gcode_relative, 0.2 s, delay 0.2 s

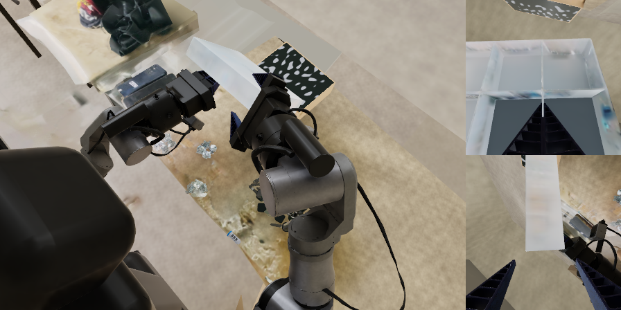R 441 55 305, 37 73 -58, -76 -12 -64, 86. L 499 174 207, 99 -8 -11, 5 97 -24, 2. Camera 173 -202 958, 24 26 -94, 74 -67 0

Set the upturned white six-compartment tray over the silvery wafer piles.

T1 G91 G1 X5.0 Y8.9 Z-5.9 A0.0 B0.0 C0.0 S85.5
T2 G91 G1 X0.0 Y0.0 Z0.0 A0.0 B0.0 C0.0 S0.0
